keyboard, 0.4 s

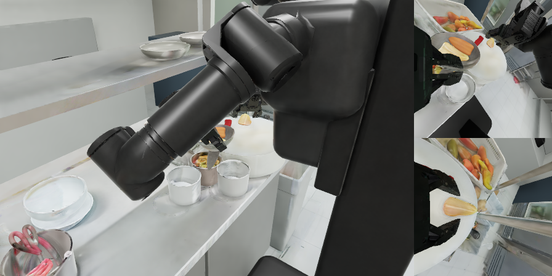R 170 552 1183, -2 79 62, 100 2 2, 71. L 51 516 873, 42 74 53, 39 38 -84, 8. Camera 685, -1 48 87, 100 1 0

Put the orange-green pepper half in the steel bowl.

R> f8 w3 L> x8
